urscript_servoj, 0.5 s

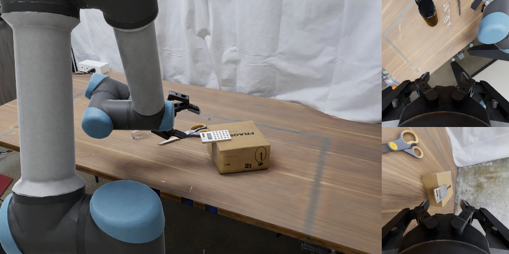R joints -158 -69 132 -164 -154 -8, 451 -166 140, 41 -80 -43, 13 -42 90, 85. L joints -204 -116 115 -89 -90 17, 333 250 319, 1 0 -100, -65 -76 -1, 85. Camera -365 -526 620, 80 35 -48, 40 -91 0
servoj([-2.7628, -1.2103, 2.2999, -2.8636, -2.6871, -0.1476]) # right
rq_move(0) # right
servoj([-3.5547, -2.0326, 2.0101, -1.5595, -1.5717, 0.2974]) # left
rq_move(0) # left

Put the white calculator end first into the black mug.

servoj([-2.7536, -1.0147, 2.3335, -3.2961, -2.7633, -0.4330]) # right
